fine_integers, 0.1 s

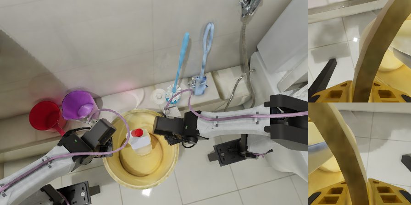R 121 -105 256, 13 12 -98, 8 -99 -11, 16. L 142 155 269, 14 -12 -98, -21 -97 9, 17. Camera 4 2 1078, 30 -8 -95, -26 -97 0
12120,-10516,25582,-30193,-1081,-2084,1638,14236,15548,26909,30138,-3032,2370,1694

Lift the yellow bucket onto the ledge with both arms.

16116,-9806,27933,-29876,-1762,-2506,0,17494,15918,28978,30175,-3443,2353,0
